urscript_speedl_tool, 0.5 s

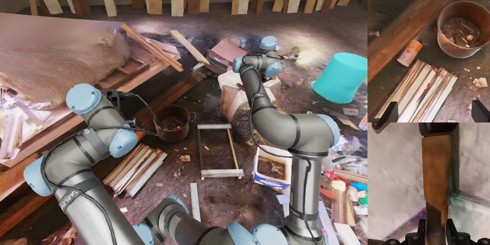R 477 673 925, 21 94 28, -44 -16 88, 28. L -247 546 441, 1 90 44, 100 -1 1, 87. Camera 946, -1 76 65, 100 2 0

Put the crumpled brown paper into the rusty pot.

speedl(in_tool([-0.005, 0.002, -0.014, 0.00, 0.00, 0.00]), a=5) # right
rq_move(79) # right
speedl(in_tool([0.000, 0.000, 0.000, 0.00, 0.00, 0.00]), a=5) # left
rq_move(0) # left
